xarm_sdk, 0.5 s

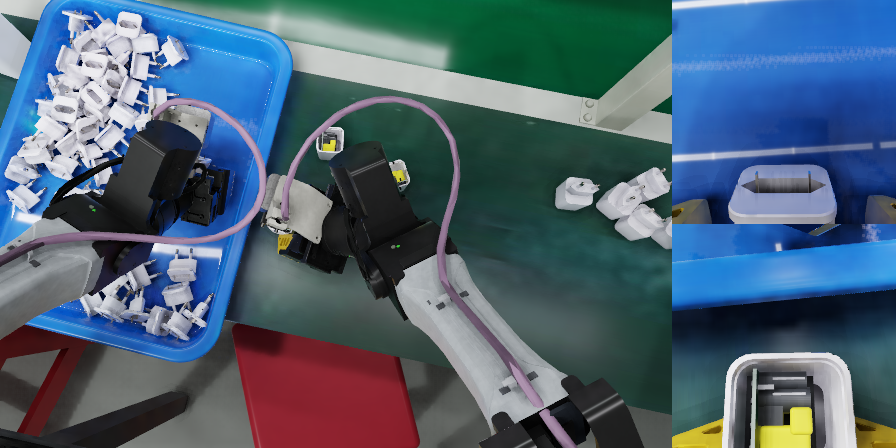R 356 62 20, 7 69 -72, 99 -11 -2, 33. L 401 202 18, 55 -1 -83, -4 -100 -1, 57. Camera 232 -19 771, 18 4 -98, 20 -98 0
right.set_servo_cartesian([356.0, 62.5, 19.6, -178.7, -44.2, 82.8])
right.set_gripper_position(301)
left.set_servo_cartesian([401.5, 201.7, 17.8, -179.0, -33.5, -2.9])
left.set_gripper_position(516)

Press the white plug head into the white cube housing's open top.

right.set_servo_cartesian([356.6, 62.2, 21.8, -179.0, -44.3, 82.9])
right.set_gripper_position(0)
left.set_servo_cartesian([401.8, 201.9, 18.0, -178.9, -33.5, -2.9])
left.set_gripper_position(0)
